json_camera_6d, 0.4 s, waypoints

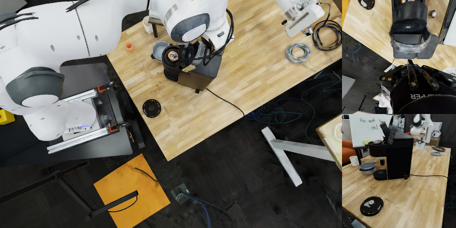R 171 -257 720, 23 15 96, 29 -95 8, 0. Camera 1126, 0 -7 -100
{"arm": {"position": [0.171, -0.257, 0.720], "rotation": [-0.928, -0.260, 0.267, 0.290, -0.954, 0.077], "gripper": 0.000}}

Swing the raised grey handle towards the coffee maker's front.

{"arm": {"position": [0.154, -0.258, 0.740], "rotation": [-0.923, -0.262, 0.282, 0.291, -0.954, 0.065], "gripper": 0.000}}
